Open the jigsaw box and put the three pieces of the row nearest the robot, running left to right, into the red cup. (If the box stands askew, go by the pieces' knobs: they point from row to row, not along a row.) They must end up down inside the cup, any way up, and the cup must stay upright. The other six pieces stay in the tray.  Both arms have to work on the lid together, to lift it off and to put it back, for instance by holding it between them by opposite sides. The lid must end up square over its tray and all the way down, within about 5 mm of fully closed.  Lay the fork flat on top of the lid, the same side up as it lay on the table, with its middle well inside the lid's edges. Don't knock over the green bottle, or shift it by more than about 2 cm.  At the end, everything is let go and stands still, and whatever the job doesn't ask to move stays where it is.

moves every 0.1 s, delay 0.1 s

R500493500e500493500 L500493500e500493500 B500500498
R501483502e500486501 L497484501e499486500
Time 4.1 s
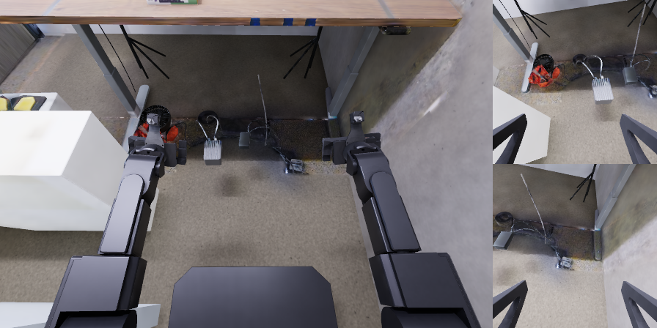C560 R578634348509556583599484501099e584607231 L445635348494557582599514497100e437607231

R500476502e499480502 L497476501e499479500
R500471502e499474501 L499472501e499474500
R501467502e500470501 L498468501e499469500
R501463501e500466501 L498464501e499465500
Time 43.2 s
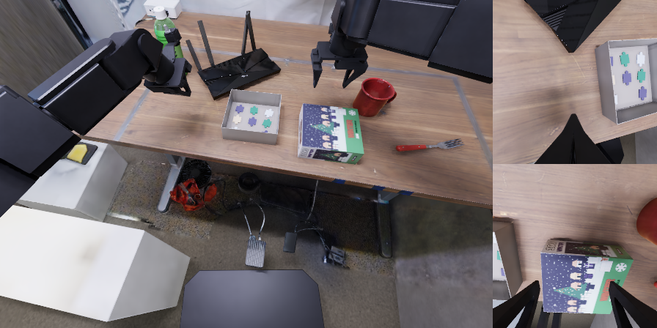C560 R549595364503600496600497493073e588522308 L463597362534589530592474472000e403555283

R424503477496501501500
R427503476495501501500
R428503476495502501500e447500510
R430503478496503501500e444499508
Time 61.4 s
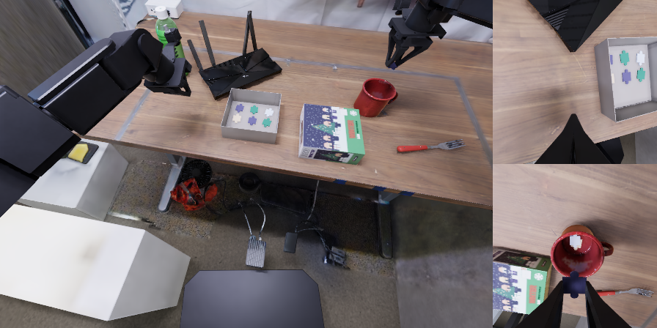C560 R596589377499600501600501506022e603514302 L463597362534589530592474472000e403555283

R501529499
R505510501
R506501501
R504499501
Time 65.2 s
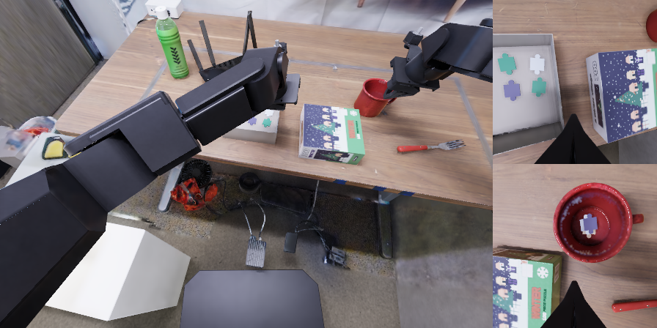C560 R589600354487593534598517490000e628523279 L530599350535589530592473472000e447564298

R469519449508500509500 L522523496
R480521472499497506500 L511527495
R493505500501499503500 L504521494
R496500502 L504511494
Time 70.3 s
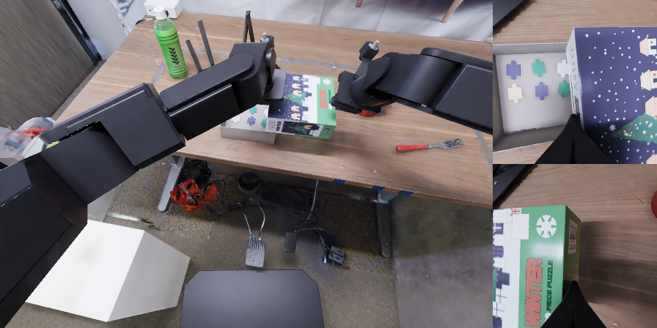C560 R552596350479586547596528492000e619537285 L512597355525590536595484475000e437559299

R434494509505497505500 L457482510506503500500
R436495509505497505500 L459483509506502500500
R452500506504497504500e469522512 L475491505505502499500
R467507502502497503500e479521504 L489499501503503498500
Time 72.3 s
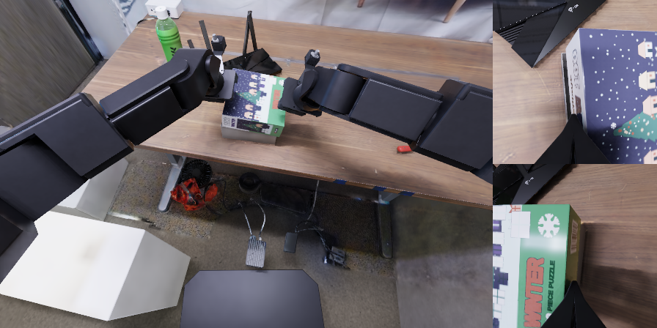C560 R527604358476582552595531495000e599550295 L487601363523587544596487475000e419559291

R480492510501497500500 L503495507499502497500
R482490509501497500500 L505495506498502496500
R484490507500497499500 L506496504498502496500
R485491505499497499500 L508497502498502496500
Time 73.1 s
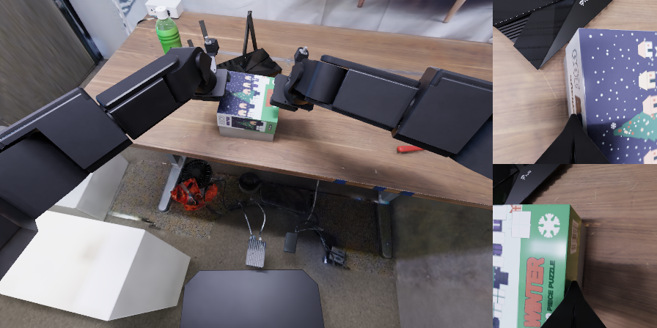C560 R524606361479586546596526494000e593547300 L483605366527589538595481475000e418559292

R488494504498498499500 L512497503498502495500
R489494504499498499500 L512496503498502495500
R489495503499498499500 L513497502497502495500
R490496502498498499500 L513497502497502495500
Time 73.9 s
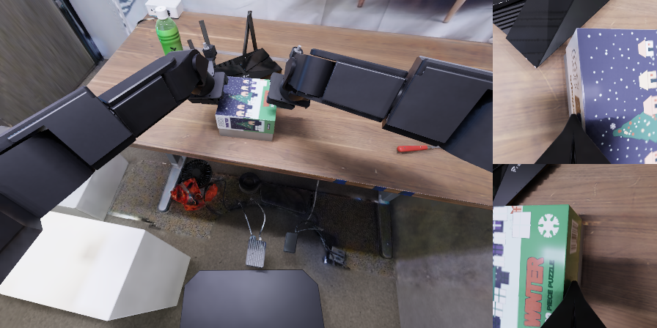C560 R523607362483590541597522492000e589545303 L483610367531590532594475477000e419559292

R497503492 L521499492500503497500
R496502493 L519494495501504497500
R494498495 L517491497502503497500
R494498496 L517491497502503497500
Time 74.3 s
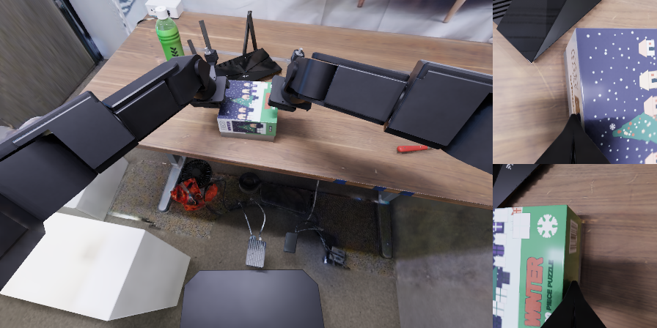C560 R524608361483590541597522492000e590545302 L484612366532590531594475478000e420560291

R494498496 L517492497502503497500
R494498496 L517491497501503497500
R494498496 L517491497501503497500
R494498496 L517491497502503497500
R495503494500497502500 L518496495502503499500
R496508493501498503500 L519501493502504500500
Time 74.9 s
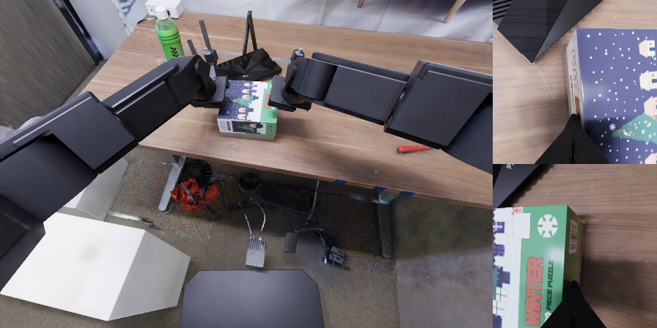C560 R524608361483590541597522492000e590546302 L483612366531590531594475478000e420561291

R498513490500498503500 L521505491501504500500
R498513489499498504500 L521507490501504500500
R497508494500499503500 L520504493501503500500
R495505496 L518503495500503499500
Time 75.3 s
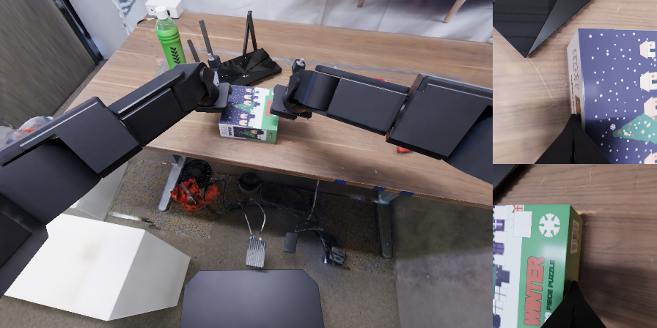C560 R525614359481589541597524493000e592549299 L485616364528590532595478478000e421562291

R493503498 L517502496501503498500
R493504498 L516503497501503498500
R493502498 L516502496500503498500
R492500498 L515499496500503498500
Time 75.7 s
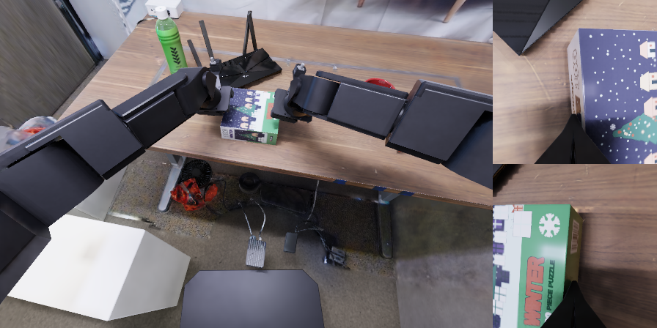C560 R525616359480589541597525493000e592550299 L485618364528590532595478477000e422563291

R492499498 L515497496500503498500
R492499498 L515497496500503498500
R492499498 L515497497501503498500
R492499498 L514497497501502498500
R492498498 L514497496500502498500
R492499498 L515497496500503498500
R497499498 L509499497500501499500
R503500497500500500500 L504500497500500500500
R511500496 L497500499
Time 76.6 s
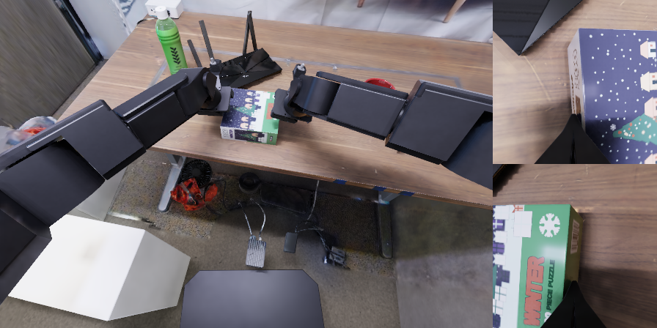C560 R525616359480589541597525493000e593551298 L485618364528590532595478478000e422563291

R518500495 L490500500
R522496495 L480500503
R526494497 L472499505
R528478498 L467489506500497501500
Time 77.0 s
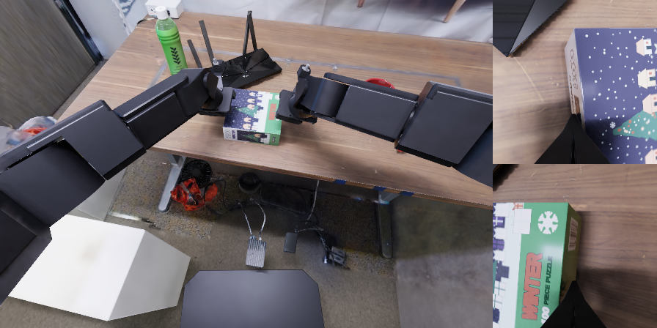C560 R529616357479589541597525494000e596549297 L487618363531590531593477473000e422563290

R527462498 L464478507500496501500
R529449500502499499540 L467460508501497501500
R532441503504496499540 L472442511503498500500
R546460497502485495540e542462482 L467439511506497499500
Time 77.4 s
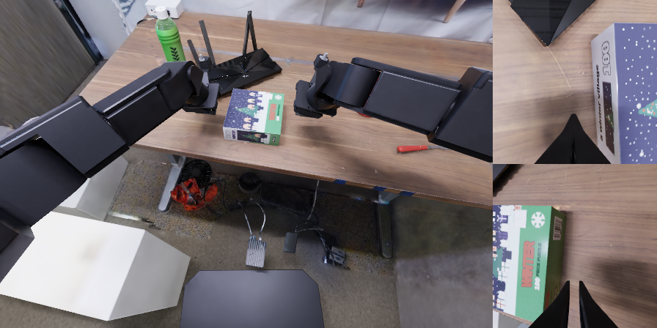C560 R539601355478590539597525496030e608540293 L476610364528592528595478476000e414559289

R557481490500475491522e545464474 L459447505506494500500e468485487
R570497488499475487509 L448469495505490501500e465494477
R572499489499475487500 L445484490506488501500
R570494495500475488500 L453495486503491502500
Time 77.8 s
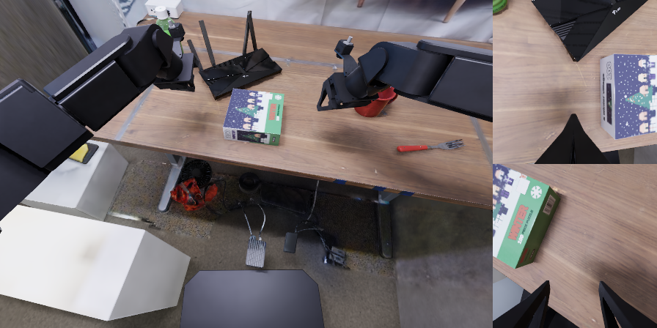C560 R554597349472592527592518535051e621529286 L464596364526590536596479484000e406554286

R573495496500475488500 L463495489503493502500
R574497495500476487500 L480490497504496501500
R575497495500477487500e517486480 L488491499503499501500
R573496495500476488500e513489483 L490494500
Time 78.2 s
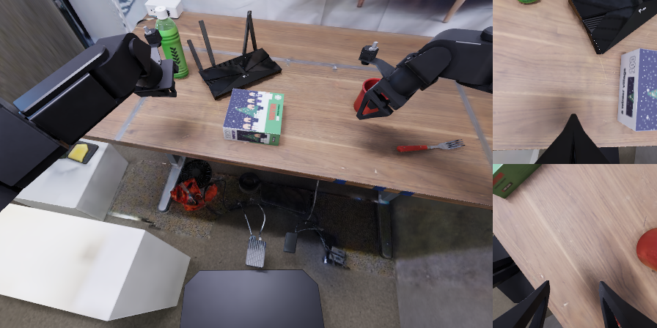C560 R576595343476596513567507574051e629520279 L455596361522589539598480490000e399555280

R571495496500477490500 L489495501
R571493497500478489500 L489495501
R572491497501477488500 L489495500
R569494493500477489500 L491495500
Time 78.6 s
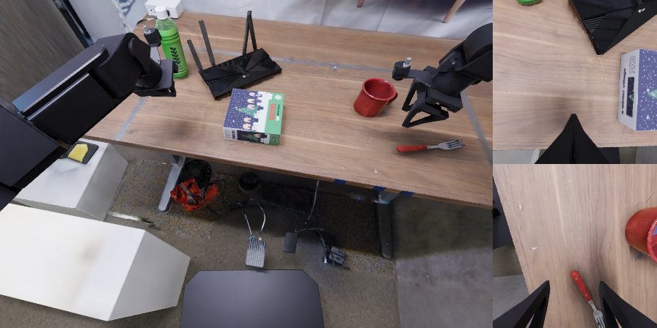C560 R602595338489599502522500598051e632516275 L453596361521589540598481490000e399554279

R566494492499478490500 L495497500
R550506497501485494500
R529522499501492498500
R514543493499496498500
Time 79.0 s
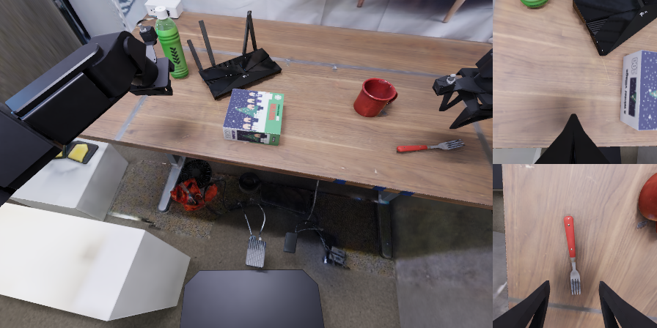C560 R621596337499600501496499600051e632517275 L452595361521589541598481491000e398554279

R503550494
R501542496
R507532494
R510515497
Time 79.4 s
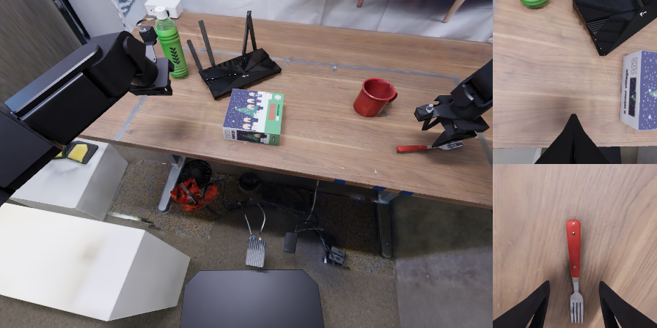C560 R621613336498600501493499600051e630523277 L452595361521589541598481491000e398554279

R510506497
R508502498
R508502498
R507502498
R508502498
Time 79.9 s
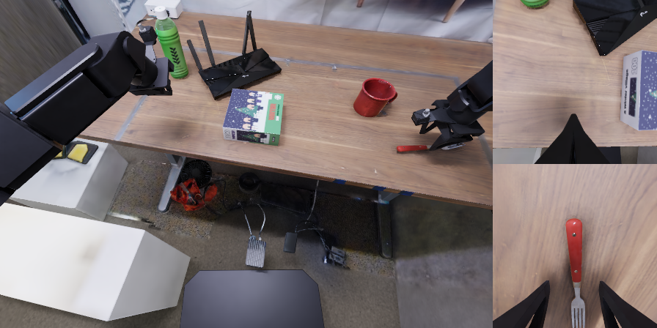C560 R622614336499600500493500600051e629524277 L452595361521589541598481491000e398554279

R506501498
R505501498
R503500498
hold
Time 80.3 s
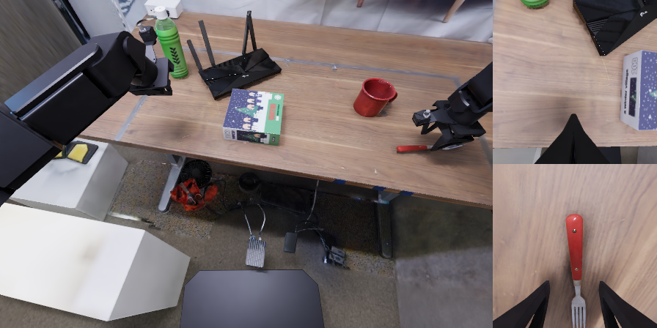C560 R622615336499600500494500600051e629524278 L452595361521589541598481491000e398554279

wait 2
R500503500499499501500
R500506501499498501500
R502506503500498499500
R497505505500497500500
R494506505500497500500
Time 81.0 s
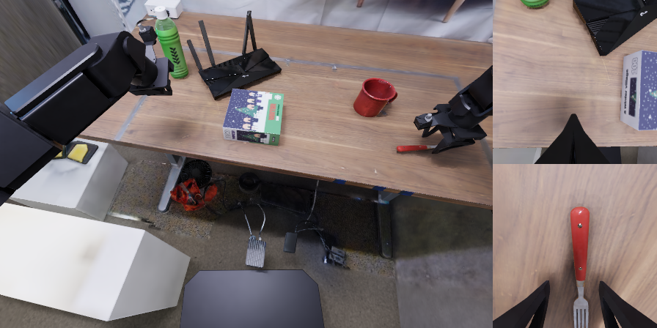C560 R624617335499600499491501600051e628525278 L452595361521589541598481491000e398554279

R496505506500497499500
R497505505
R497506503
R497505503
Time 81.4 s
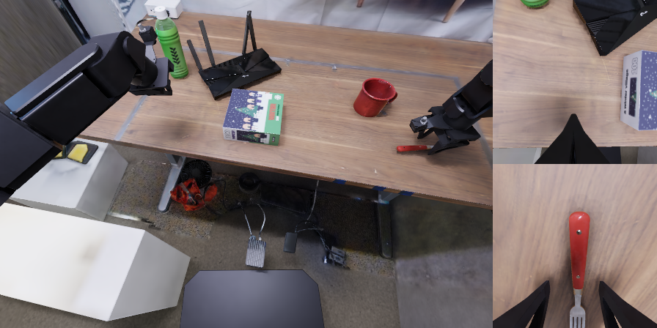C560 R623619336499600499489501599051e627526280 L452595361521589541598481491000e398554279

R497507501
R497508502
R497507502
R497507502
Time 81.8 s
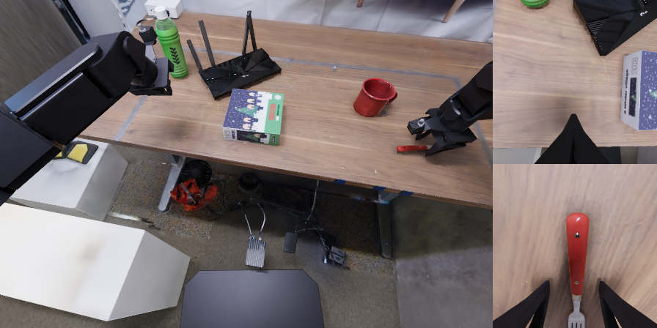C560 R623622336499600499489501599051e626527281 L452595361521589541598481491000e398554279

R498507502
R498508501
R497507501
R497507501
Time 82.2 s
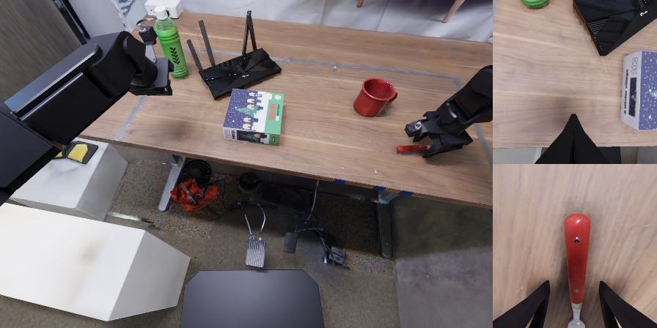C560 R624624336499600499489501599051e626528281 L452595361521589541598481491000e398554279

R500500500
R500500500500500500500
hold
hold
R499501500500500500460
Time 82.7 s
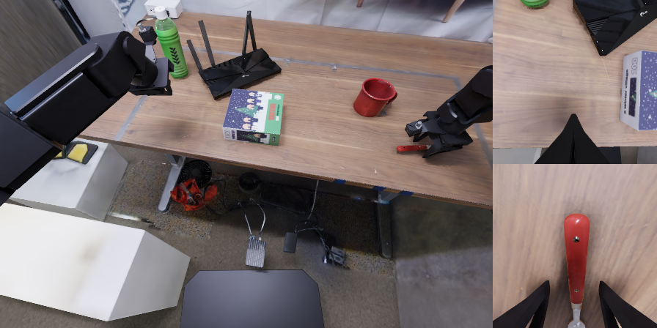C560 R623624336498600499490501599051e626528281 L452595361521589541598481491000e398554279

R499501501500500500460
R498501500500500500470
R500500500500500500491
R499499500500500500495
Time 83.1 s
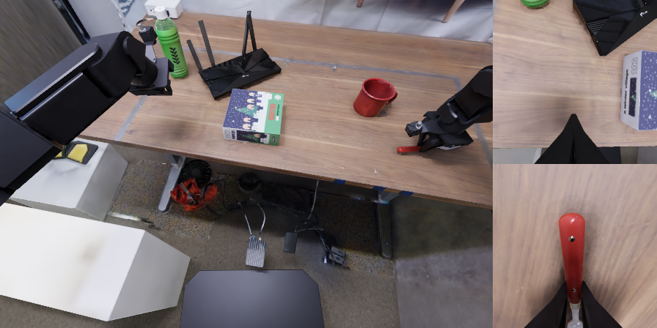C560 R624624336499600499490501599013e625528281 L452595361521589541598481491000e398554279

R498499500500500500495
R498499501500500500495
R496479501
R497459501
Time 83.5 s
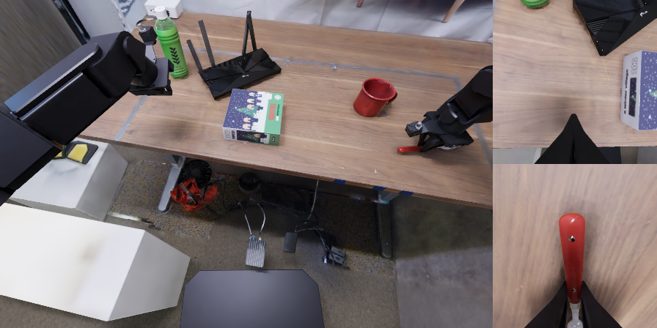C560 R624624334500600497490503599013e627526280 L452595361521589541598481491000e398554279

R499444506503499501490
R498437513505499502490
R494460510504499502490
R494483508503499501490
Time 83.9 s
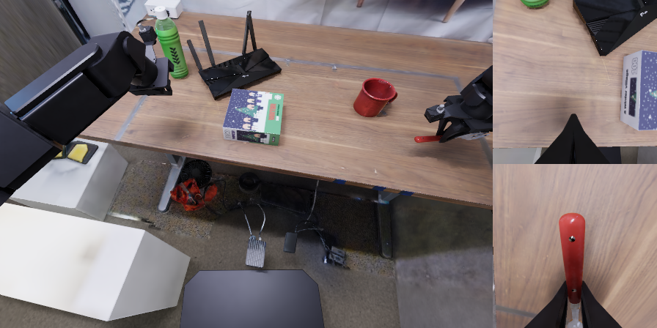C560 R625606335500600498490502599013e630519277 L452595361521589541598481491000e398554279

R495493505
R496495504
R497495504
R497496503
R498497502
R497497502
R498498502
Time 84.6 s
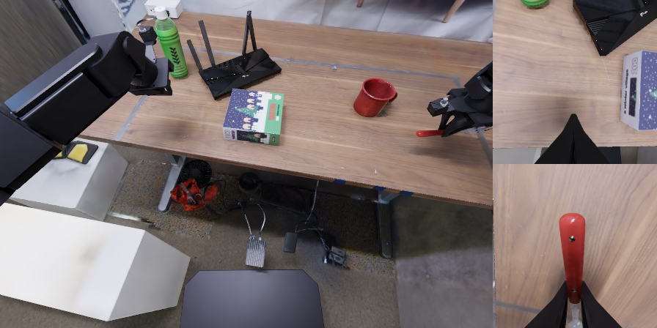C560 R624605335500600498490502599013e631518277 L452595361521589541598481491000e398554279

R499498502
R499498501
R500498501
R499498501
R500499502
R499499501
R501499501
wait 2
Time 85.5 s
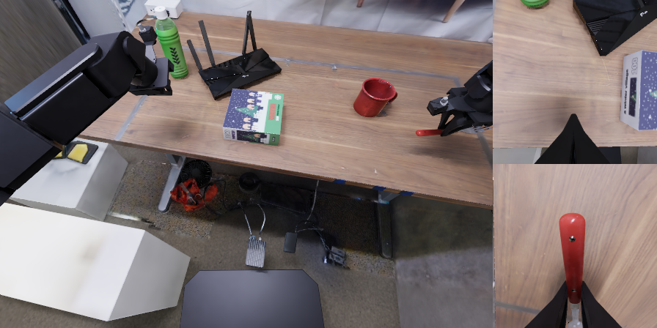C560 R624605335499600499490501599013e631518277 L452595361521589541598481491000e398554279

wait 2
R491496502
R481492505
R462487511
R447485514
R437490517502502501490
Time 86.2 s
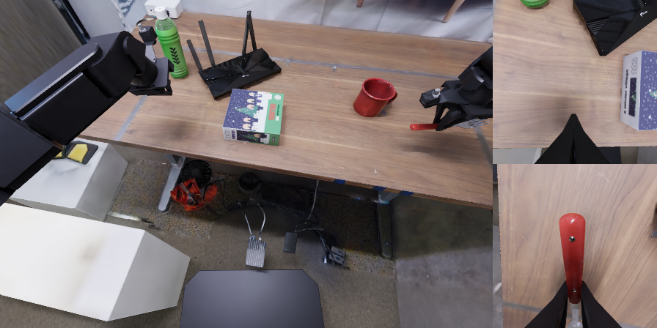C560 R613599338500600499492501600013e628518279 L452595361521589541598481491000e398554279

R436495516501508500490e481497523
R438501513499511499490e477496526
R438504512498513498490
R434505512498514500490
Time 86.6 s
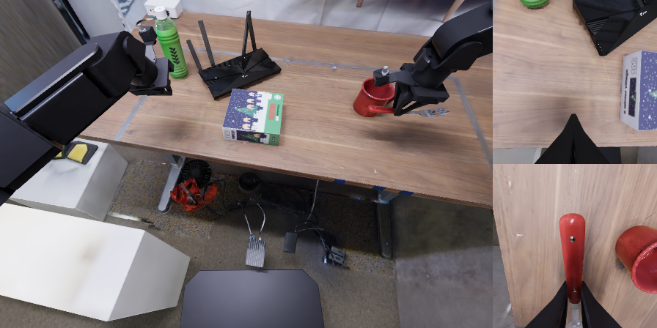C560 R590597346499600501510499599013e622518287 L452595361521589541598481491000e398554279

R432505511498514500490
R432504511499514500490
R431506510499513500490
R430506509499514501490
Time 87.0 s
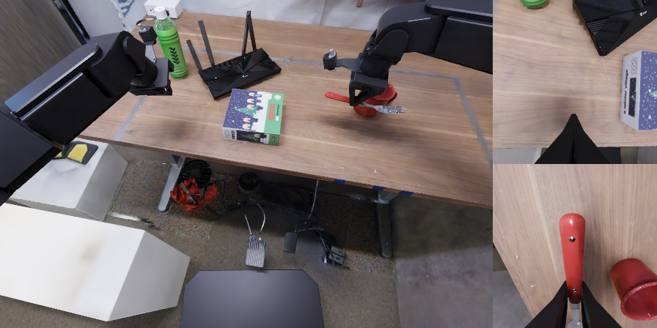C560 R565596353501600502536498593013e610521297 L452595361521589541598481491000e398554279

R429506509498515501490
R429508509498514502490
R430509511498515502490
R435508512498517501490
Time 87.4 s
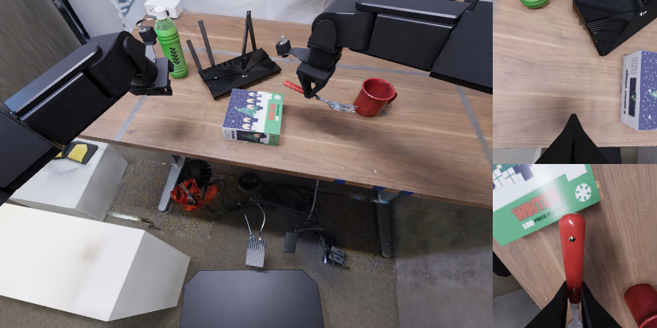C560 R534596360500600502559498581013e589524307 L452595361521589541598481491000e398554279

R436508513498518500490e437503518
R438509511498517501490e433501514
R443510513499515498490
R463515512500512499490
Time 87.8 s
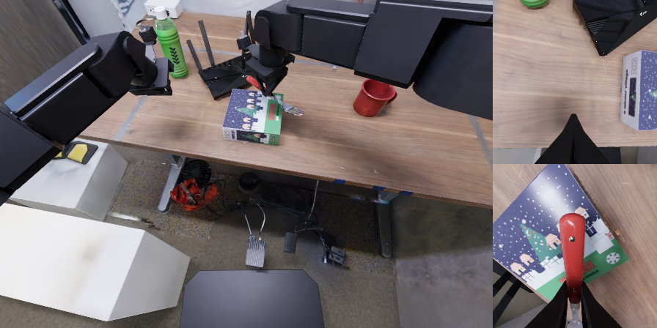C560 R511598364499600500575501566013e568527312 L452595361521589541598481491000e398554279

R480526509500508499490
R499531504498505499490
R507535499497504498490
R507530496498502498490
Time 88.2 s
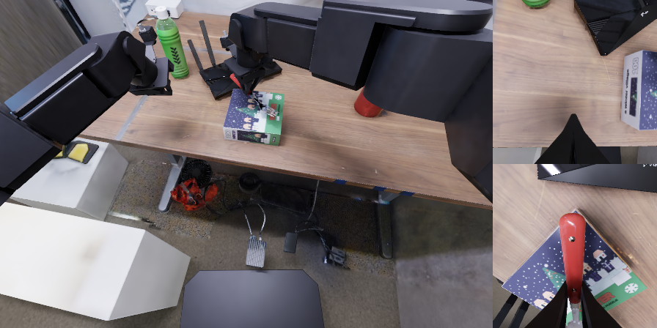C560 R502603368499600502581500559013e554529313 L452595361521589541598481491000e398554279

R502523495
R499514495
R500511496
R501509496499500498522
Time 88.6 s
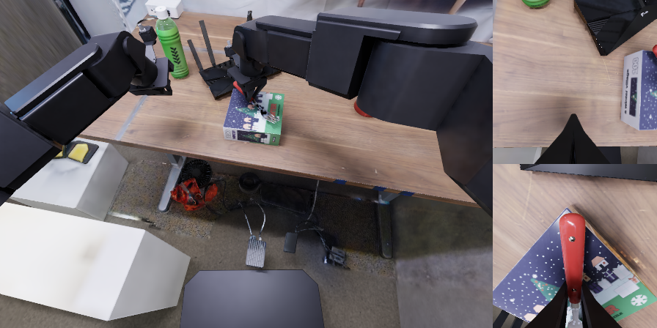C560 R503608368499600501582501558013e552532312 L452595361521589541598481491000e398554279

R501509496499500498522
R500509495499499499518
R500509495
R501508496
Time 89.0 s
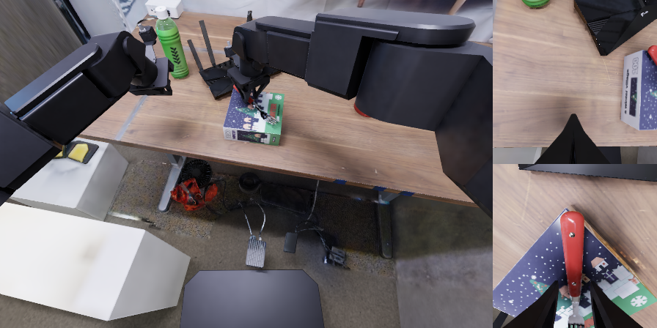C560 R503609368499600500582500558033e552532312 L452595361521589541598481491000e398554279

R500505498
hold
R500488500
R500476499
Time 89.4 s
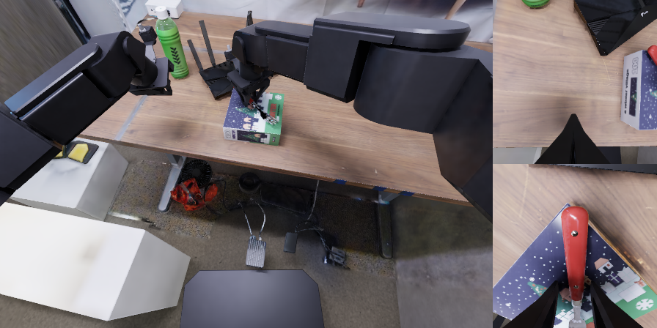C560 R503610367500600500582500558034e552531312 L452595361521589541598481491000e398554279

R499456500
R502439505e519460507
R513438499503500502500e536457505
R527449488504498499500
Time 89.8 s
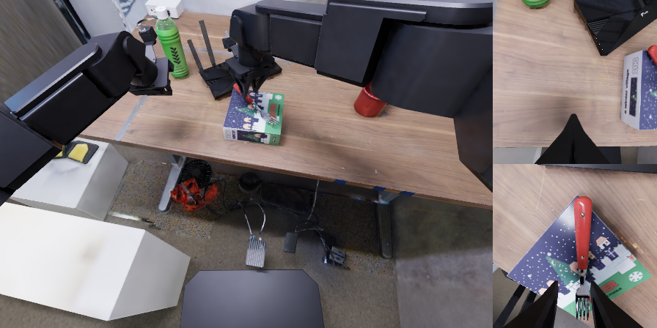C560 R504597366500600499582501557034e558526313 L452595361521589541598481491000e398554279

R527472479
R521485479499498502500
R507489487e515484498
R498492492499498502500e503486500
